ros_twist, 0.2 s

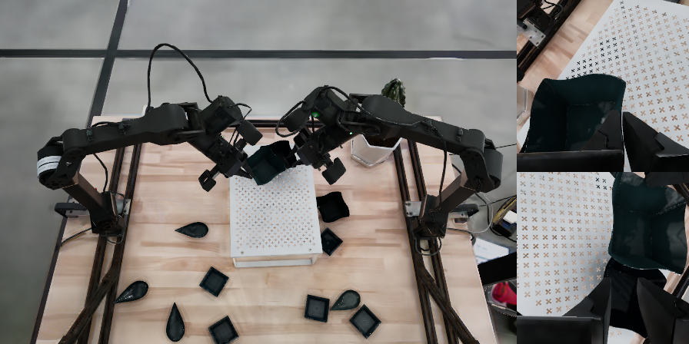R 99 -59 269, -5 60 -80, 68 61 41, 17. L 60 50 256, -24 -65 -72, -62 68 -39, 0. Camera -305 24 1040, 43 0 -90, 1 -100 0

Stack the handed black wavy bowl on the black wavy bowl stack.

right_twist: {linear: {x: -0.007, y: -0.014, z: 0.035}, angular: {x: 0.18, y: 0.13, z: 0.31}}
right_gripper: {position: 0.018}
left_twist: {linear: {x: 0.019, y: -0.016, z: 0.006}, angular: {x: 0.04, y: 0.02, z: 0.10}}
left_gripper: {position: 0.000}
